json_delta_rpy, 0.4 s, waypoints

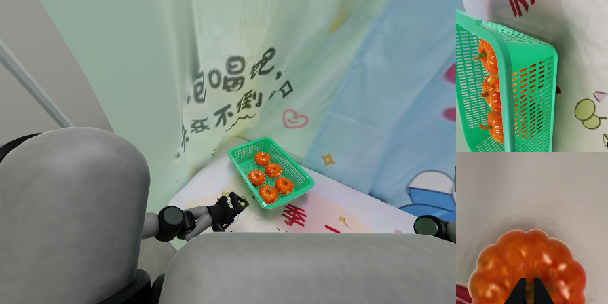R 83 -402 69, -46 11 -88, 22 98 1, 4. L 301 22 147, 36 -73 -58, -26 52 -81, 89. Base. Camera 66 61 686, 69 0 -72, 0 -100 1

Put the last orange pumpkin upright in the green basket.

{"right": {"position": {"x": -0.1, "y": 8.5, "z": 18.7}, "rotation": {"roll": 0.3, "pitch": -0.1, "yaw": -0.4}, "grip": 0.00}, "left": {"position": {"x": 0.0, "y": -0.2, "z": -0.6}, "rotation": {"roll": 0.1, "pitch": 0.1, "yaw": -0.1}, "grip": 1.00}}
